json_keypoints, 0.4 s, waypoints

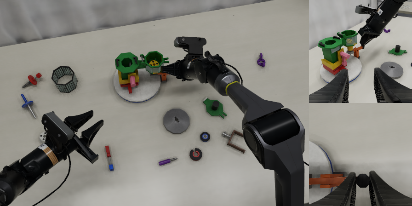R 520 -143 63, 51 19 -84, 0 -98 -22, 15. L 333 118 185, 62 -75 -24, -77 -64 -1, 30. Camera -6 9 986, 42 -5 -91, -13 -99 0
{"right": {"points": [459.2, -165.5, 163.5, 520.0, -125.8, 66.4, 520.1, -159.6, 58.8]}, "left": {"points": [258.8, 207.4, 214.3, 313.7, 101.7, 185.2, 352.3, 133.5, 185.5]}}

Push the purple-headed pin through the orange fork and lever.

{"right": {"points": [459.2, -165.4, 163.6, 520.1, -132.9, 64.9, 520.1, -152.4, 60.5]}, "left": {"points": [224.8, 120.2, 131.1, 227.2, 11.9, 73.8, 274.5, 24.0, 73.9]}}
